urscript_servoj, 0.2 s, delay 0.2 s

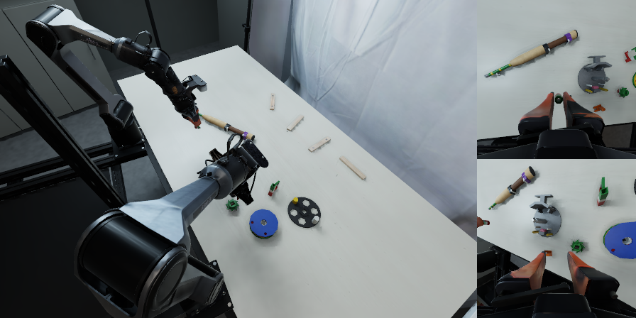R joints 30 74 -38 27 44 6, 186 -113 129, 12 42 -90, 13 -91 -40, 36. L joints -30 73 -42 3 46 -40, 211 149 135, 30 -14 -94, -3 -99 13, 13. Camera 14 -423 688, 33 51 -79, 84 -54 1
servoj([0.5301, 1.2850, -0.6602, 0.4788, 0.7756, 0.1110]) # right
rq_move(163) # right
servoj([-0.5283, 1.2677, -0.7276, 0.0583, 0.7965, -0.6947]) # left
rq_move(222) # left

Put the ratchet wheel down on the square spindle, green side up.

servoj([0.6404, 1.3896, -0.6195, 0.2549, 0.6715, 0.0367]) # right
servoj([-0.5463, 1.2759, -0.6771, 0.2377, 0.7771, -0.7603]) # left
rq_move(255) # left
